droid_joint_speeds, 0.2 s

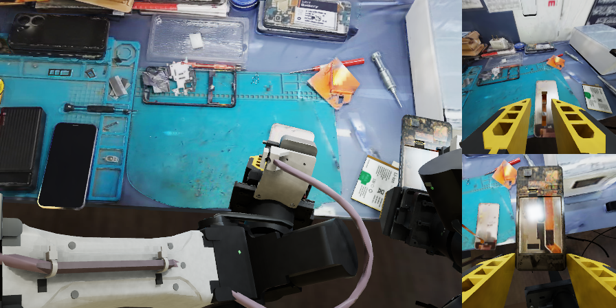R joints 32 40 38 -66 19 38, 158 -276 133, 47 -9 -88, -18 -98 0, 69. L joints -79 110 66 -9 -55 -45, 219 -87 116, 87 -19 -45, -22 -98 -2, 28. Camera 2 0 702, 37 -4 -93, 2 -100 5

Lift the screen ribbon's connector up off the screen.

[0.40, 0.30, 0.07, 0.05, 0.16, 0.47, 0.38, 0.08, -0.48, -0.24, -0.33, 0.19, -0.04, 0.70]
